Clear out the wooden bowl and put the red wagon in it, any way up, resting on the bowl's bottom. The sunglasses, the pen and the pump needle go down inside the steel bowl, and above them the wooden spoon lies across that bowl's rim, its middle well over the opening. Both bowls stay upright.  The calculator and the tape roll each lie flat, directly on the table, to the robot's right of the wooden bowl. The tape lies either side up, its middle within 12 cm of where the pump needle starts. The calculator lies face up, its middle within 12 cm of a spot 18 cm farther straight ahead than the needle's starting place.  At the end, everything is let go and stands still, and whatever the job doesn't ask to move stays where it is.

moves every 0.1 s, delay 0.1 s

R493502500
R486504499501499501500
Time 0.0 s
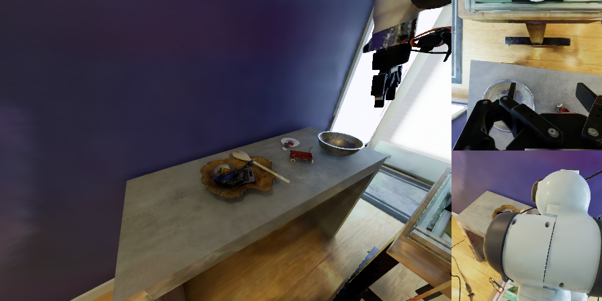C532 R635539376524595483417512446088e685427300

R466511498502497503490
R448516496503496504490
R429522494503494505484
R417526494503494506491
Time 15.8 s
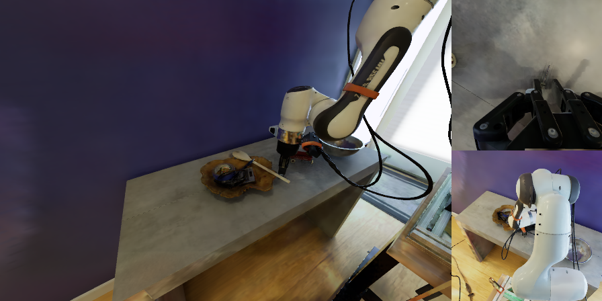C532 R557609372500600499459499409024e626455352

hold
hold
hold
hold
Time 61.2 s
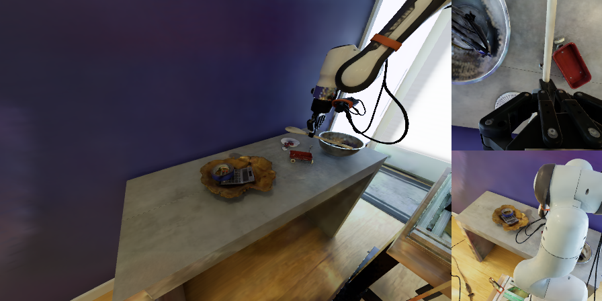C532 R605583412499600503420501440008e657434348

R589488515501498502491
R586489515501498502491
R569496509501498502491
R554502505501498502491
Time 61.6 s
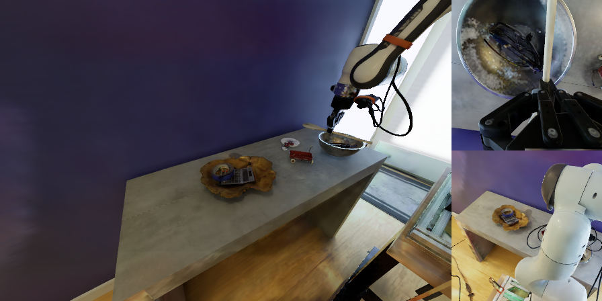C532 R632582420499600503420501440008e664432347

R531513497500498502491
R514523492
R505524491
R502522492
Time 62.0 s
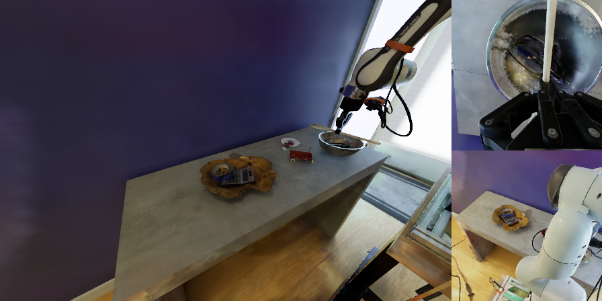C532 R642586422498600504420501440008e667433350

R501512493
R500503495
R500497496
R500496496
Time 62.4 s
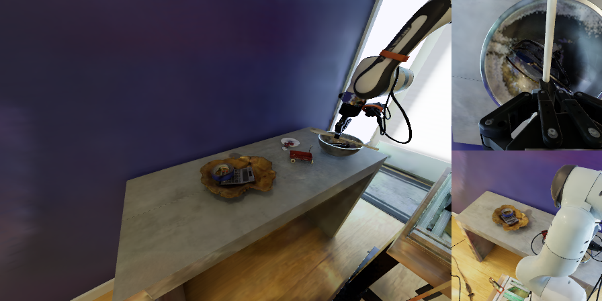C532 R642591422498600504420501440008e665436354

R500496496
R500496496
R501496496
R502496496
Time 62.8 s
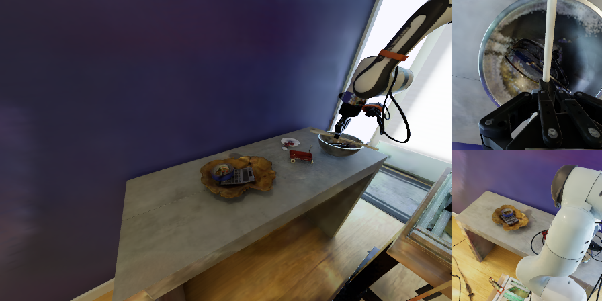C532 R642591421497600504421500439008e665436354

R502496496
R502497497
R501497497
R500498498
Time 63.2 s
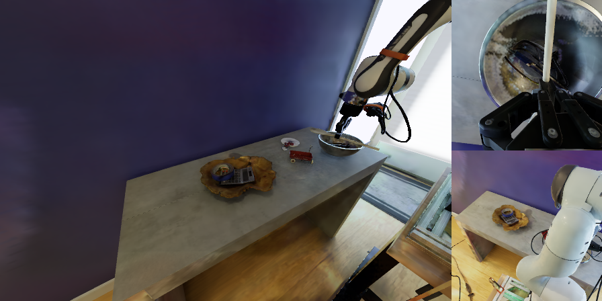C532 R642591421497600504421500439008e666435354

hold
hold
hold
hold
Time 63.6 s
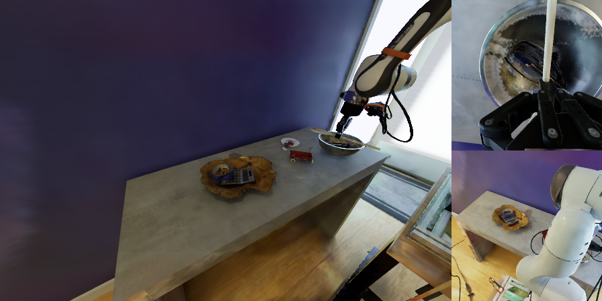C532 R642590420497600504421500439008e666435353

hold
R500501500500500500520
R500501500500500500520
R500501500500500500520
R500501500500500500511
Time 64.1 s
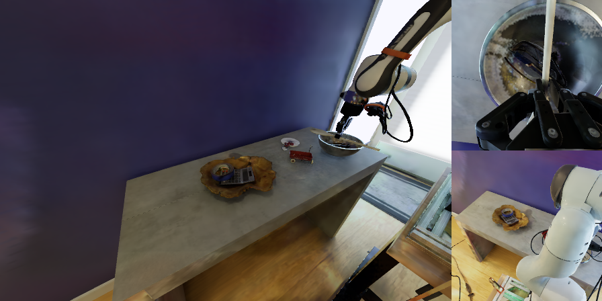C532 R642590420497600504421500439022e666435353

hold
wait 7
R500494501
R500487501
R500476501500498500500
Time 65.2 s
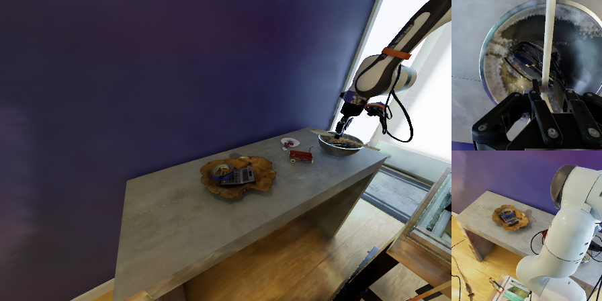C532 R642590420497600504421500439029e666434352

R500467500500496500500
R490467496499493499500
R479470492499490499500
R458478485499486499500
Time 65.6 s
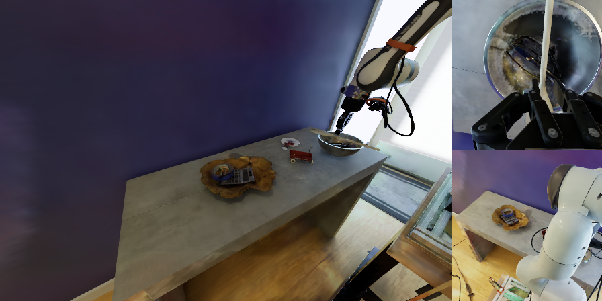C532 R641584421496600504423499436029e667432348

R440485480499482498500
R426491477499480498500
R419495477499480498500
R417497479499480497506
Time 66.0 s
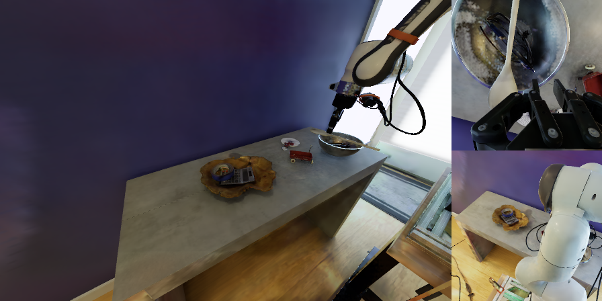C532 R623579415495600504436499423029e665431344

R417500482499481497506
R416502484498481497500
R416504485498481497500
R415505486499481496500
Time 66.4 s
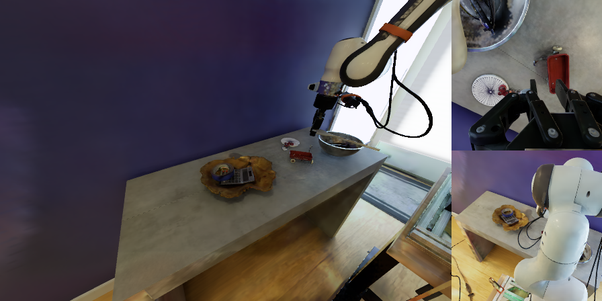C532 R597578406494600502455499411035e658433344

R414506486499482496500
R413506486500482496500
R413507487500482496500
R412507487500481496500
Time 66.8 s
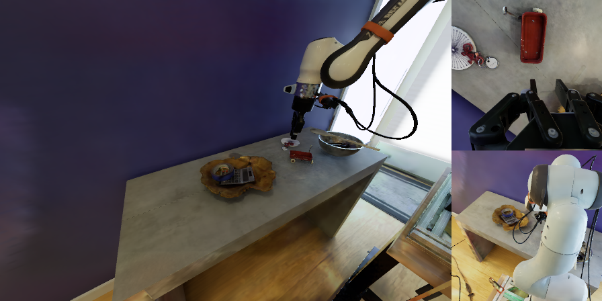C532 R571578399495600500475499403035e649438348

R412507488500481496500
R411507489500481496500
R411508489501481497500
R410508490501480497500
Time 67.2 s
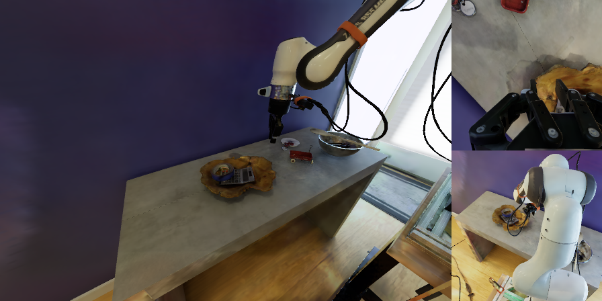C532 R546577392496600499495499400035e637446352

R410509490501479497500
R409509490501479496500
R408510491502479496500
R408510492502479497500
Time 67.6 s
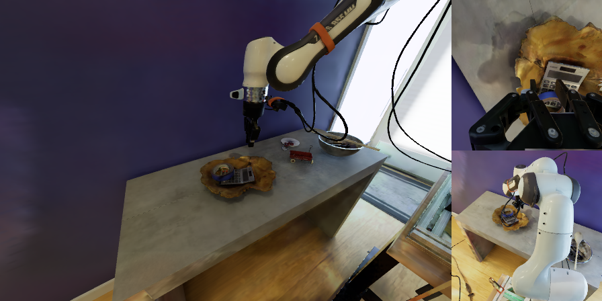C532 R521577385497600498516498401035e624458353

R412511493502480497500
R435512499502486498500
R441513504503489499500
R450511509504492499500
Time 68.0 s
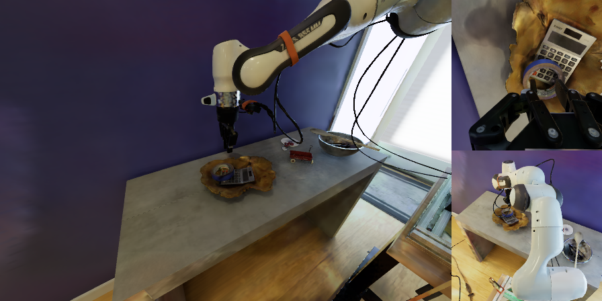C532 R499579378499600497535497406035e611477351

R461512508504493499500
R468514509504496500500
R472510514505498502500e482583475
R479502518506499503500
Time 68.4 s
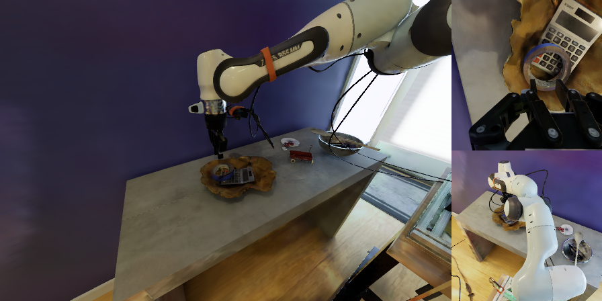C532 R491584375502600495542494410035e603496347

R487496517505500502500
R495498511504500500500
R498500507504500499500
R499502503503500498500
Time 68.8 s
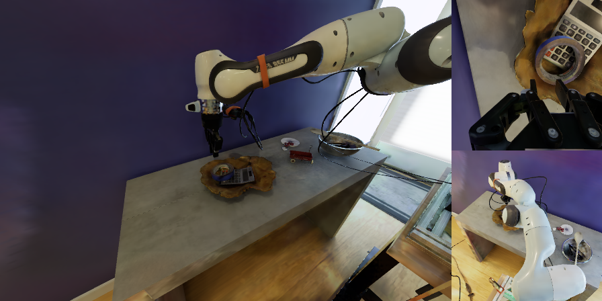C532 R486584379498600497543498410035e602507344

R500503502503500498500
R499501503504500498500
R498498505503500499500
R498495506
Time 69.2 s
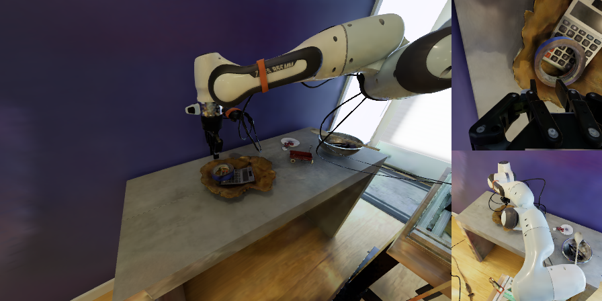C532 R487585378500600498543499410035e601510343

R499495505
R500496504
R500499502
hold
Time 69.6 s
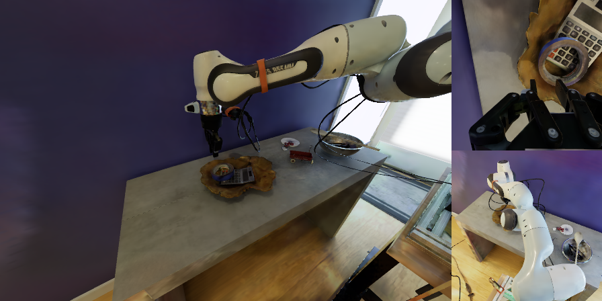C532 R486584380499600501543501410035e601511342

R500501498
R500501498
hold
hold
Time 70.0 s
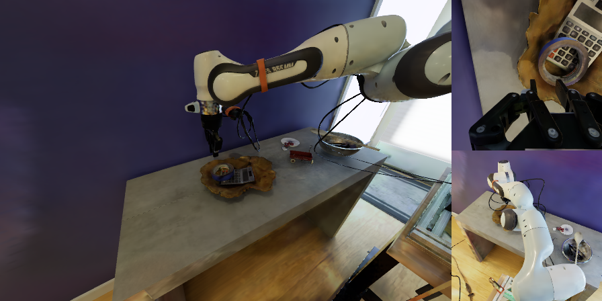C532 R486584380499600500543500410035e601511342

hold
hold
hold
hold
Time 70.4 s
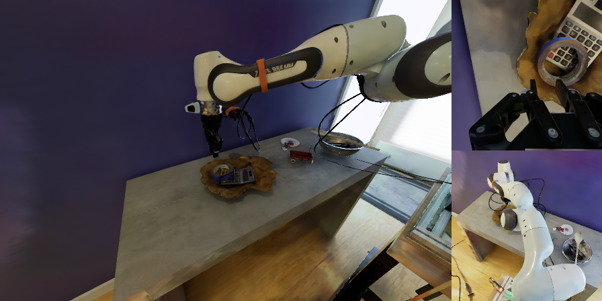C532 R487584379499600500543500410035e601511342

hold
R499498501
R499498501
R501503501500500500500
R502507501
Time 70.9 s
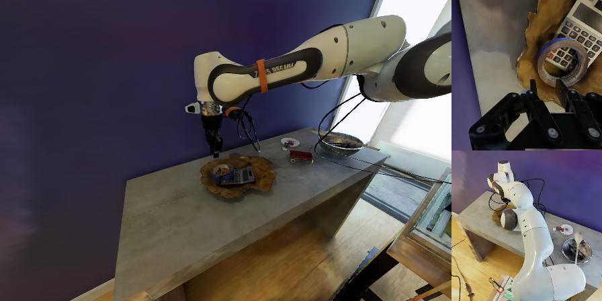C532 R487585379499600499543500410035e601511342

R504520502
R506531503
R508538505e505476516
R511540505e505480515
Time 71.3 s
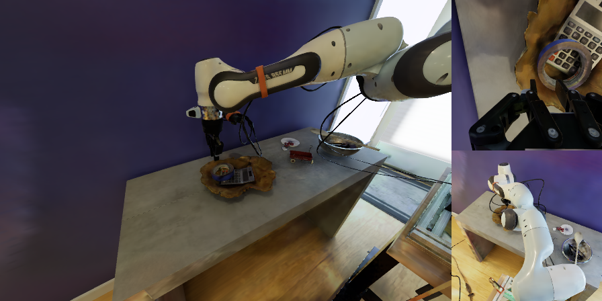C532 R487590379499600499543500410035e601511343

R511530504
R508519501
R503507500
hold
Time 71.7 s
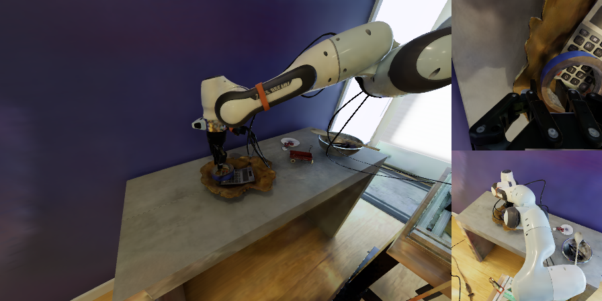C532 R490601381500600499544499410035e602509346

R499497500
R499497500
R499498500501501500465
R500499500501501500465
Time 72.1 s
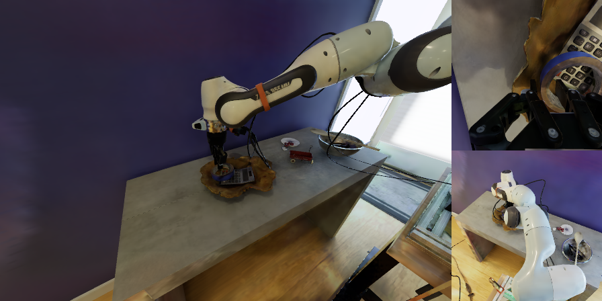C532 R490601381500600499544499410033e602508346

R500500500501501500468
R500500500501501500478
R500500501501501500485
R500500501500501500486
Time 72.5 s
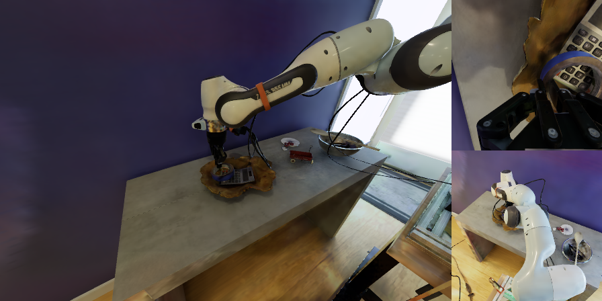C532 R490600380500600500543500410014e602508346

R499501500500500500486
R499501500
Re500500501
Re500500501
Re500500501
R499494500e501494502
R499487500e501488503
R500474500
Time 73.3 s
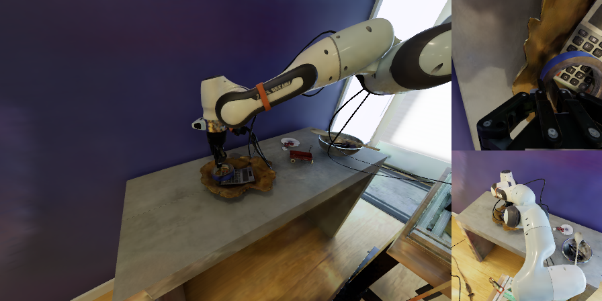C532 R490600381500600500543500410014e602507346

R500461500
R509461499
R520465498
R541476499
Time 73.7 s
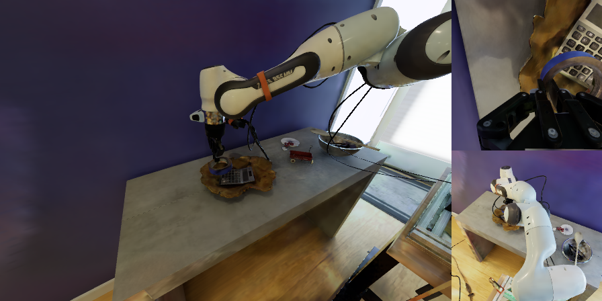C532 R488592382497600501543502410014e603501347

R541486499
R559491500
R576494501
R592494501
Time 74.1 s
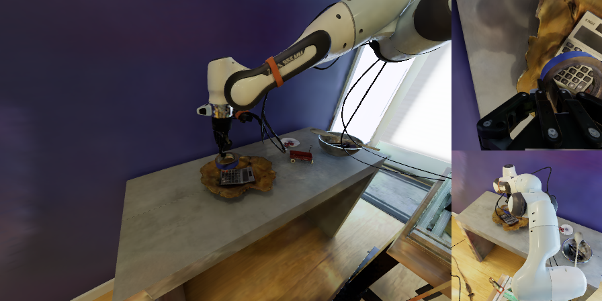C532 R497588384498600500543501410014e608485352

R606495500
R618499495499500496490
R625506489498499495490
R625509486498498495490
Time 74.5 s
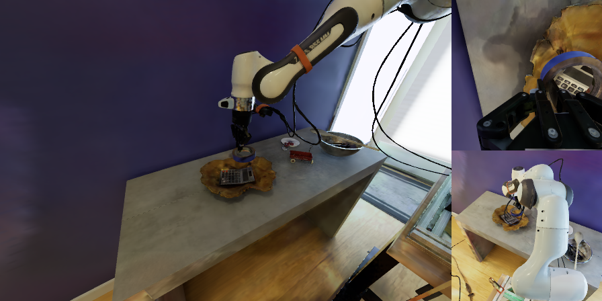C532 R517585390496600501541503409014e621466357

R617504489499497497490
R606496495
R587496498
R572500498
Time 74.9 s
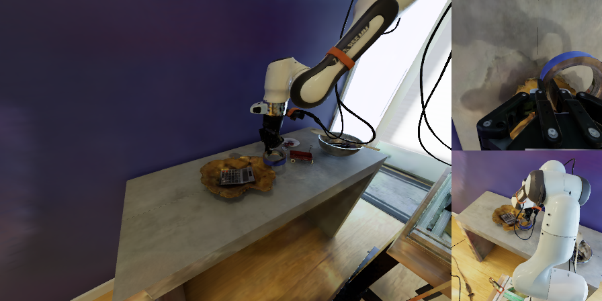C532 R549590389500600500541500409014e634452357

R547519496
R528536495
R513545497
R503549499
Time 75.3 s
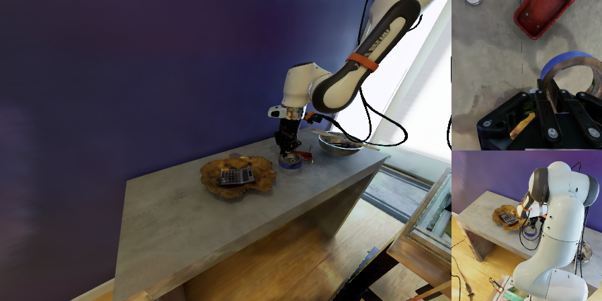C532 R563596388500600500542499409014e639448357

R498540502
R495530504
R493517507
R493507509
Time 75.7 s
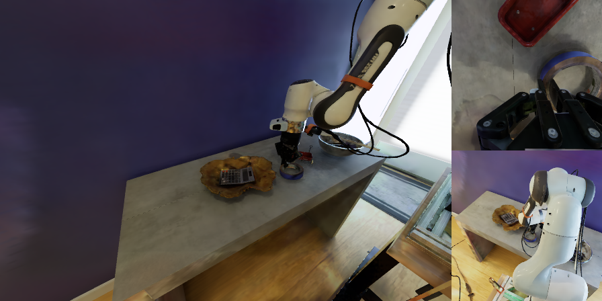C532 R565607386500600498544499410014e634453360

R494507507
R495506507
R496506507
R496506507
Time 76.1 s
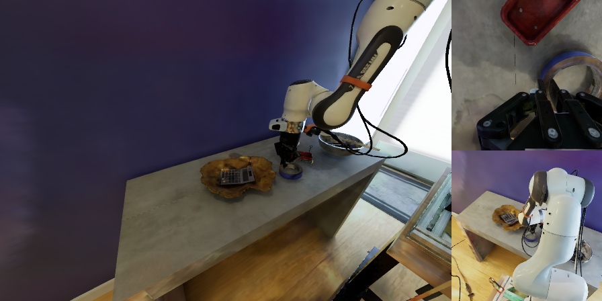C532 R565607386500600499544499410014e634454360

R497506506
R498506504
R499506502
R499506502
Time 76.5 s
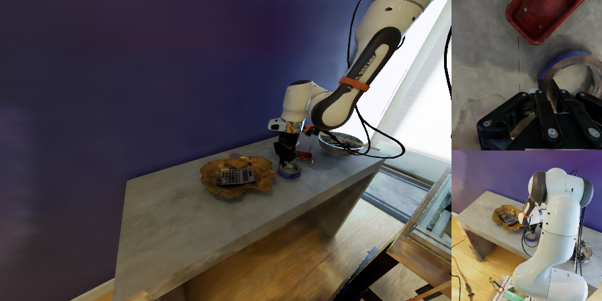C532 R564607388500600500543500410014e633454360

R499506501
R500506501
R500505501
R500505501
R500505501
R500505501
R500505501
R500505501
R500505501499500500521
R500505501499500500521
R500505501499500500520
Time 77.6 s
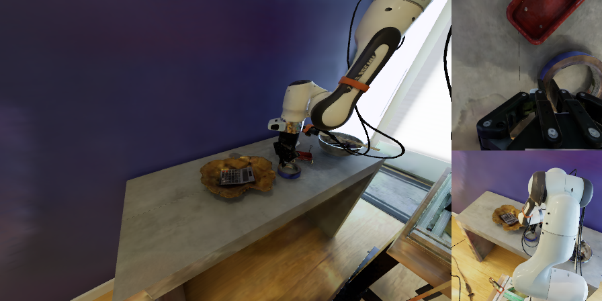C532 R564607388500600500543500410018e633455360

R500502501500500501512
R500498501
R500494501
R501494500
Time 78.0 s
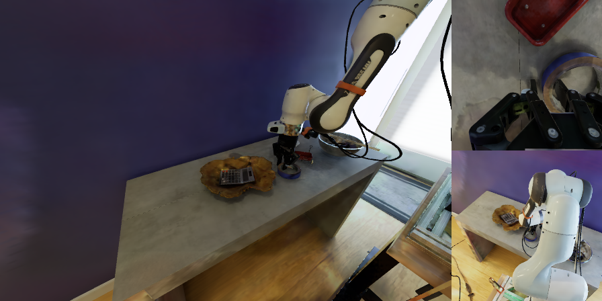C532 R563610388499600499543500410034e632456361

R502494500
R502494499
R502495499
R503496498
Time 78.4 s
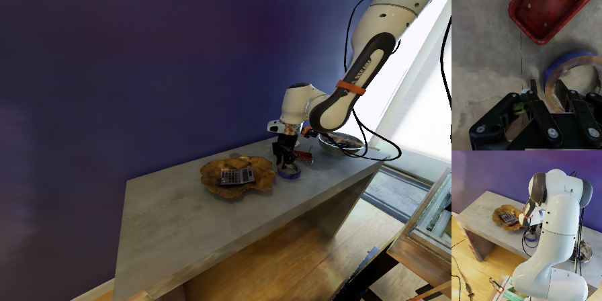C532 R563609389499600500543501410034e632456361

R504498497
R504492497
R503486497
R502471498500498500500
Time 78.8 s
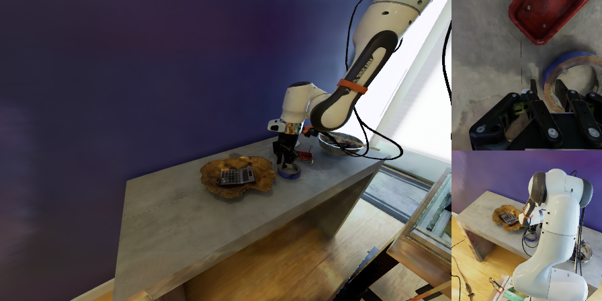C532 R563608388498600500543501410034e633455360

R502459498500497500500
R502450498503488503500
R503447497506480506500
R493453488507472510500
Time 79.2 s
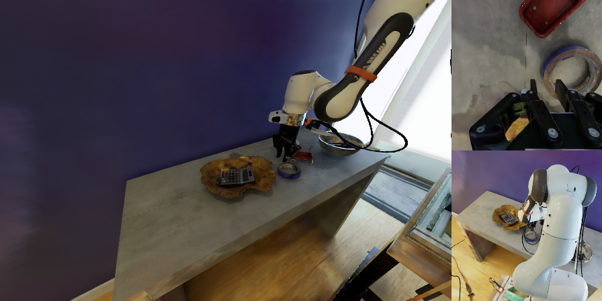C532 R562597389495600503548505413034e637449357

R482460481509467514500
R466471471508462518500
R455479465508459521500
R451489465505457523500
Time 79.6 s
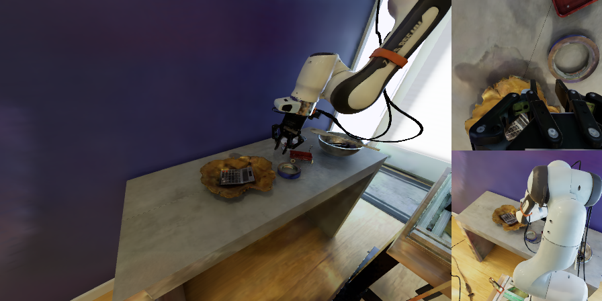C532 R554585383479597508573521434034e644442353

R451497468503456524500
R453506474500458524500
R453512479497460524500
R456513484494466522500
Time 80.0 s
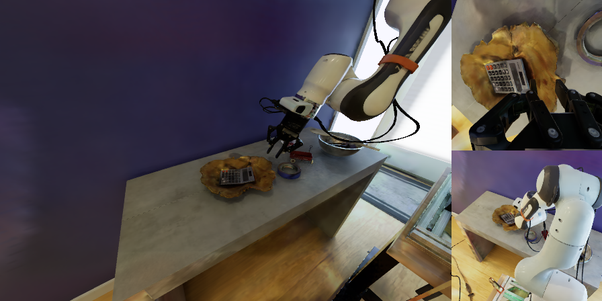C532 R543582371458591498588540473034e646447361

R455510489492472521500
R460507495493481517500
R466505498494487513500
R474503501495493508500
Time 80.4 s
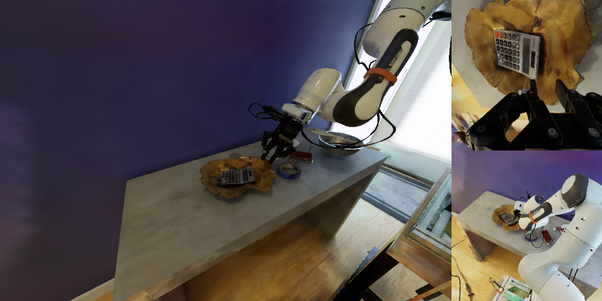C532 R536585366447583480585553496034e653461379

R480501502497496505500
R485500504498498503500
R489500505
R491500506
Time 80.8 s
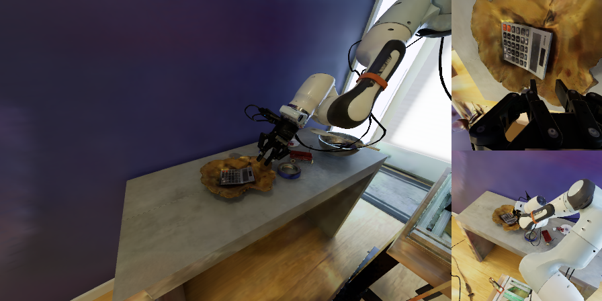C532 R532586365444579475582557498034e655469385

R492500507
R493501506
R495501504
R498501501
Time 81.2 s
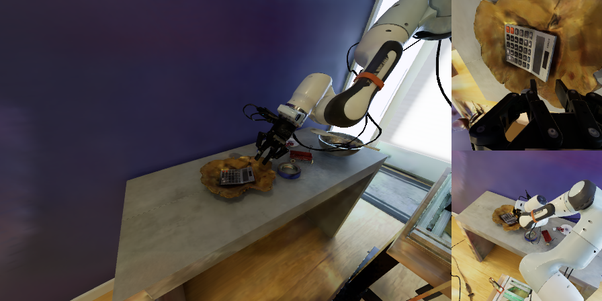C532 R531585366444579475582558499034e655470385

hold
hold
hold
hold
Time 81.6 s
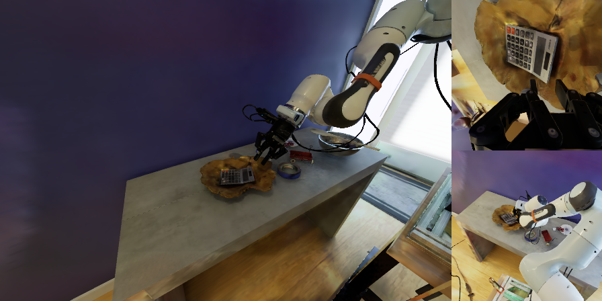C532 R530586366444578474581558498034e655472386

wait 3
R499506501
R497512501
R493523502
R488535503501501500500
R483538502
R478536501
R477529500
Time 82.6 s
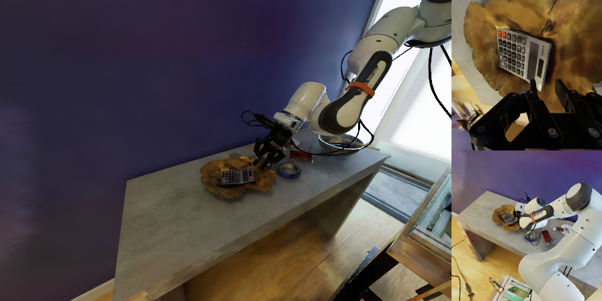C532 R529593367445580475583556499034e651475387

R477525502500502503500
R480521503500502503500
R482518503500502503500
R486513502
